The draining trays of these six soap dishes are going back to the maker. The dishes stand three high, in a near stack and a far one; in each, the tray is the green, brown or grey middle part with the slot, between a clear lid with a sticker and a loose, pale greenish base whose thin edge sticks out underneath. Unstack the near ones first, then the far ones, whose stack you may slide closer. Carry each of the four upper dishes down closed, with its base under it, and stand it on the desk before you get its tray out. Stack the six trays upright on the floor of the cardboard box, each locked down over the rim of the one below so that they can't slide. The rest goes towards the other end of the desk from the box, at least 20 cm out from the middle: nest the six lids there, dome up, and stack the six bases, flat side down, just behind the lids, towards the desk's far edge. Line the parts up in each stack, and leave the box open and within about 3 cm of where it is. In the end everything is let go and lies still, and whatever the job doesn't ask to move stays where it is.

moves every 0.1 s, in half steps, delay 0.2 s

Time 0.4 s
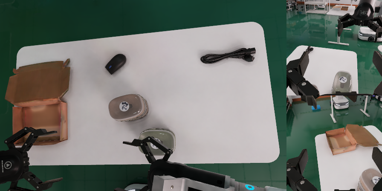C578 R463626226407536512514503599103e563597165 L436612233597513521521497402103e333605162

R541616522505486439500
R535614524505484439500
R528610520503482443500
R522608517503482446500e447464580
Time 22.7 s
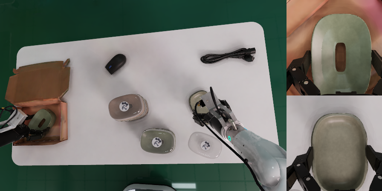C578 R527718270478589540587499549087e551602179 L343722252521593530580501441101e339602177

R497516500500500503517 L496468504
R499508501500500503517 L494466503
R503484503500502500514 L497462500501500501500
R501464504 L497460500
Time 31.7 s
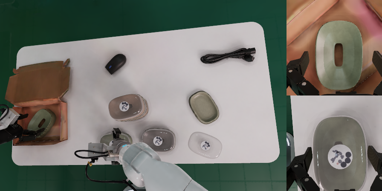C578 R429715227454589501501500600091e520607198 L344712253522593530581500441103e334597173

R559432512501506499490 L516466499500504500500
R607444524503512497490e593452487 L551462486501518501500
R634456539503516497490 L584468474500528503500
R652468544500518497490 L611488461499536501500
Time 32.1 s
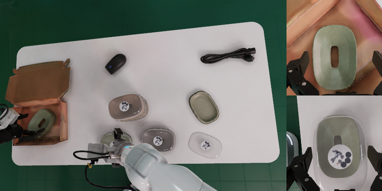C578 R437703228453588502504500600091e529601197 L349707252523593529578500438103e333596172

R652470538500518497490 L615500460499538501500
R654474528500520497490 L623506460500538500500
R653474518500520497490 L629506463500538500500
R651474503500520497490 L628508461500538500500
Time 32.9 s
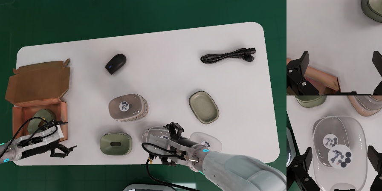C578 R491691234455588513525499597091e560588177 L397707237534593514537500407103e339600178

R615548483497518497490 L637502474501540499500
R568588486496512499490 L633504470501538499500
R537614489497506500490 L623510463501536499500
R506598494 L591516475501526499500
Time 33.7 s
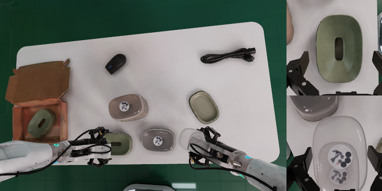C578 R515713233457589517535499594091e562595169 L435712227537593499498500400103e359607192

hold
hold
R514502492499502499490 L507518499501498499500
R531504486 L513534496
R550508479500504500490 L506540492
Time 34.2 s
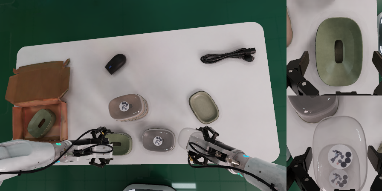C578 R514713233457589517535499594091e562596169 L436712228537593500498501400103e360608192

R560512475500506500490 L501532496
R545524475497506500490 L500524500
R526530483 L501520499
R506526492 L500518500
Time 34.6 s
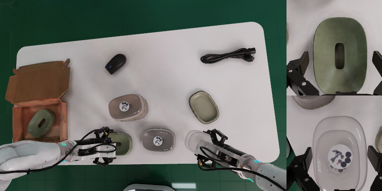C578 R524715230458589518538499593091e563596167 L436719228537593500499501400103e362611191

R499522496 L500516500
R499514499499500499514 L500512500
R497506500499500499512 L500508500
R499502501500500500510 L500504500501500501480
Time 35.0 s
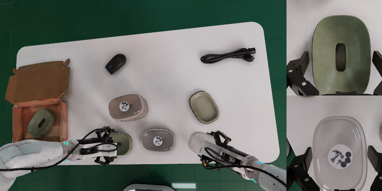C578 R525719229458589518539500592093e562598167 L437721228537593500499500400103e363612191

L500502500500500500480
L501502499500500500485
L499502499499498501487
L499502499500500500487
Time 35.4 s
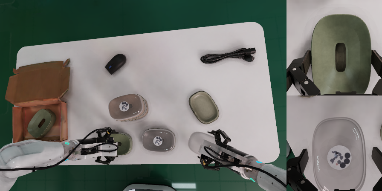C578 R525719230458589518539500592103e562598167 L437722228537593500499501400096e363613190

L497502497500500500487
hold
hold
hold
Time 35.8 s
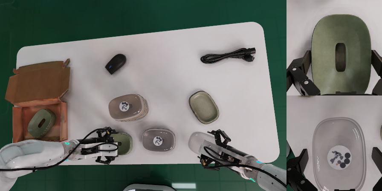C578 R525719230458589518539500592103e562598167 L437722228537593500499501400096e363613190

hold
R503484503 L497488503
R504470504 L497474508
R496448507501498499500 L498448516
R483438506 L501428518
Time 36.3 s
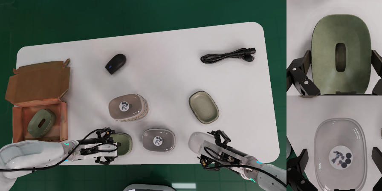C578 R524717229457589518539500592103e563597167 L435721227536593499499500400096e362611191

R445450504503492500500 L466424531503490500490
R417468501503488497500 L430426543503478500490
R394484498501486499500 L392448547503470500490
R388490503504484501500 L377468543503466500490
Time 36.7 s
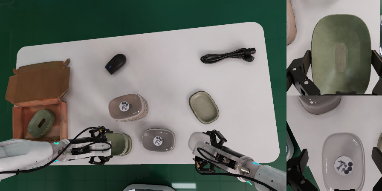C578 R514709228457589515536501593103e564593167 L430707231537593502507500400096e356606191

R387496505504484501500 L365482534501462501490
R384498505503484500500 L368484529500462500490
R381498507503484500500 L368484526500462500490
R378496510503484503500 L367486527501462501490
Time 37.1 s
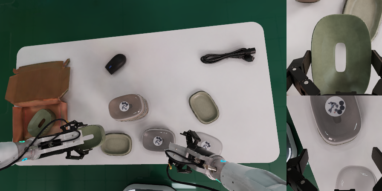C578 R493709227457589512527501596103e560595173 L405703238535593511530500405096e343600182

R378496510503484503500 L367486530503462500490
R378496510501484501500 L368486534501462499490
R376496505501484501500 L368484537500460500490
R374496500501484501500 L372482539500460500490
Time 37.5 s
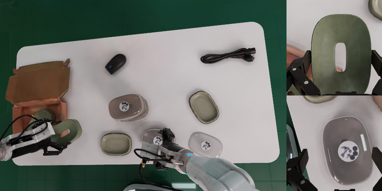C578 R471709228455589508518501598103e551599183 L379701243531593520554500416096e334596173

R377496492503484500500e423528545 L375488539503462500490
R377496492503484500500e419528540 L375496536503464500490
R376502488500484503500 L402528526503470500490
R378508488500486503500 L429554525503476500490
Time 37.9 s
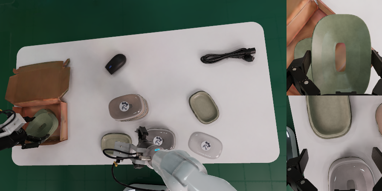C578 R449709228455589505509500600103e536603192 L353700248524593526574500433096e331593170

R405514498501488501500 L467562518501488499490
R431518501501492501500 L493552518
R465512504 L510526518
R483504500 L511506514
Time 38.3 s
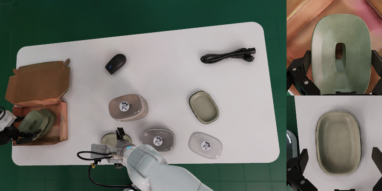C578 R432712227455589501502500600103e523606197 L342711251520593529580501441096e332596171

L508494514
L506494511
L506494511
L506494511
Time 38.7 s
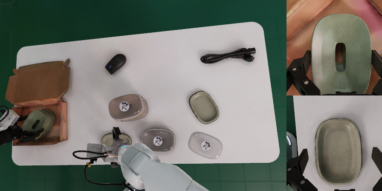C578 R430713227454589501502500600103e520607198 L343712251521593529581501441096e334598173

L504496510
L503498506
hold
hold
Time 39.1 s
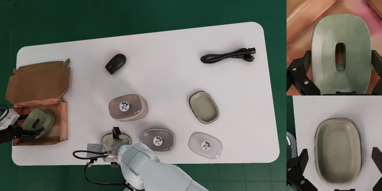C578 R430713227454589501502500600103e520607198 L343712253521593530581501441096e334598173

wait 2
R499514496500496500500 L499502499
R496528490 L499504499
R496530487 L499504499
R496526493 L499506499
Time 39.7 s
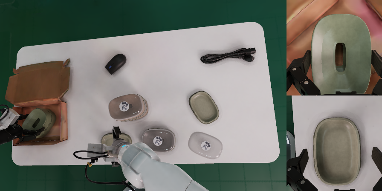C578 R430716227455589501500499600103e519608197 L343712253521593530581501441096e334598173

R500522500 L500506500
R499520499 L503506500
R496516499 L503504500
R496512499
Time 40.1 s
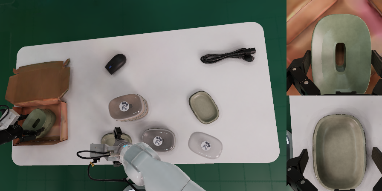C578 R430720226455589501500499600103e517610196 L343713252521593530581501441096e334598173

R497504500499498501472
R497500500499500501472
R497498500500502500480
R497498500500500500489e503492506
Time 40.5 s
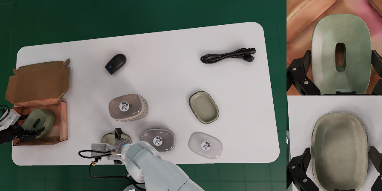C578 R430722226454589500499500600087e516611196 L343713252521593530581501441096e334598173

R499498499500498500489e503492506
R503496506500500500488
R501498504
hold
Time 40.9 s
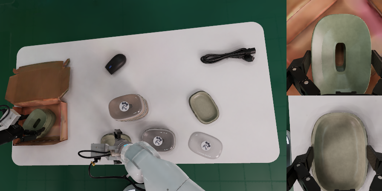C578 R429722226454589500499500600087e516611196 L343713252521593530581501441096e335598173

hold
hold
hold
hold
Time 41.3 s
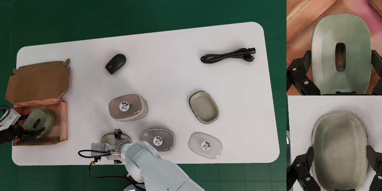C578 R429722226454589500499500600087e516610197 L343713252521593530581501441096e335598173

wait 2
R501478507 L500502500
R504458516
R501418516
R501388510 L500502500
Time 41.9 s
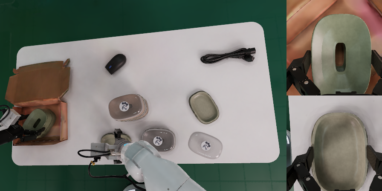C578 R430718227454589499499500600087e518607198 L343713252521593530581501441096e335598173

R501366513
R504362518 L500502500
R521366536503502500490 L500502500
R536372551503506500490 L500502500
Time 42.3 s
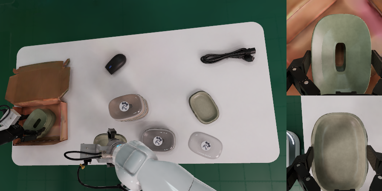C578 R429695228454589499500501600087e523596203 L343714252521593530581501441096e335598173

R580412556504516499490 L500502500
R608446553504522499490 L500502500
R640486545500526497490 L500502500
R642504545499530499490 L500504500
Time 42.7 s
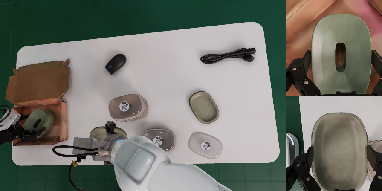C578 R441676236454589504508500600087e531585203 L343714252521593530581501441096e335599173

R644516538499534499490
R641518535499536499490 L501504501
R637516534500538500490
R636516532500540500490 L501502501
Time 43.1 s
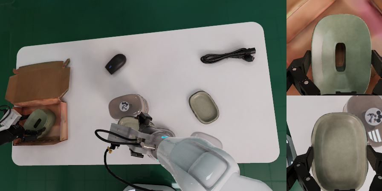C578 R468677245456589514528499596087e547583193 L343714252521593530581501441096e335599173

R636518529499542499490 L499502501
R636518529499544499490 L499504501
R631516536499548499490
R631518539499550499490
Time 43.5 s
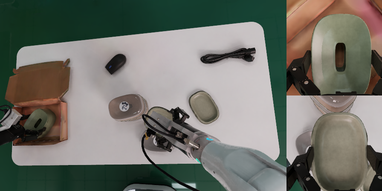C578 R492679253461589526554499584087e558583182 L343715252521593530581501441096e335599174

R624524546500548500490
R621532549500548500490
R596568540499540499490
R572598533499530499490
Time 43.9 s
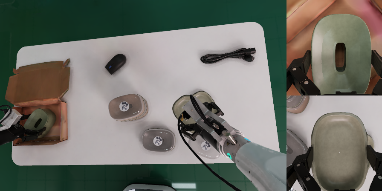C578 R517683263472589537580500560087e562585176 L343715253521593530581501441096e336599174

R531626509497514500490
R504634496
R492608494
R491578503
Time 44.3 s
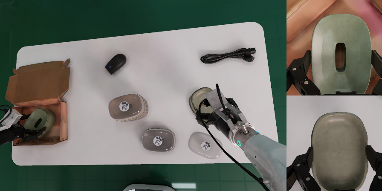C578 R528703269479588541587498550087e559592177 L343715253521593530581501441096e336599174

R489538506
R486516500
R490504499
hold
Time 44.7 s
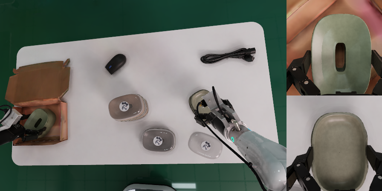C578 R527713270478589540587499550087e555598179 L343715253521593530581501441096e336599174

hold
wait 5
R499510499 L499500499499500499514
R499518496 L497498500499500499508
R497526494 L499488501500498500506
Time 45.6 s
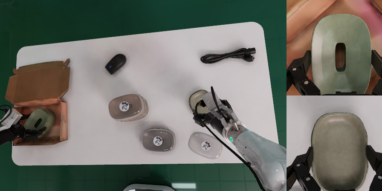C578 R527714270478589540587499549087e554599179 L343715253521593530580501441097e335599174

R500526497 L500474506
R500516500499500501517 L494468503
R500506503499500501517 L492464500
R499486504500500500514 L496458501
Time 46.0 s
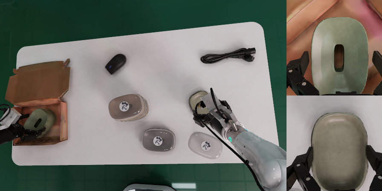C578 R527718269478589540587500549089e553600179 L343712253521593530581500441103e334598173

R499466507 L496456501
R486458491501488499500 L496472501
R473460476501478499500 L496488501
R438470449500460497500 L499496499
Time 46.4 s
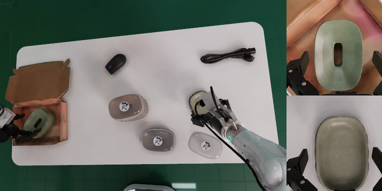C578 R525714269476589540586500551103e554599179 L344705253521593530581501441103e332595172

R416476431499448499500
R397480421500442500500 L496498499
R397482421500442500500 L496498499
R395486419500442500500
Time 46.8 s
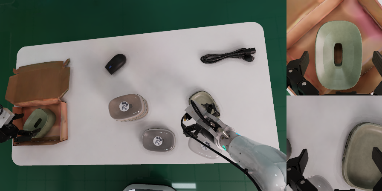C578 R509709257465589530564499577103e556597178 L344705253521593530581501441103e332594172

R392486421500440500500
R390488423500442500500
R393490426499444501500
R424504448500458500500
